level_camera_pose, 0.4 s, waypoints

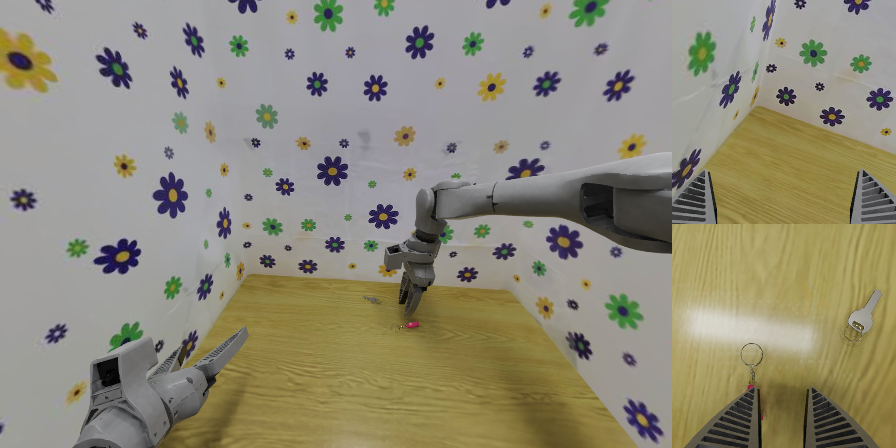R 213 542 555, -8 100 1, -10 -2 99, 40. L -240 425 334, 0 38 92, 95 -28 12, 119. Base. Camera 594, 0 44 90, 100 -1 0
R553636389492600501490498599040 L440606334500538592595472512119 B500500500

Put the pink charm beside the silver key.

R561639381500600499470501595041
